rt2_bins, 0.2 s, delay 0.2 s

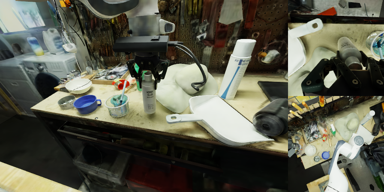R 435 -463 149, -2 2 -100, 1 100 2, 52. Camera 63 -571 365, 79 27 -55, 27 -96 -8

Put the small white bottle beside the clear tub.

0 128 127 121 127 130 129 181
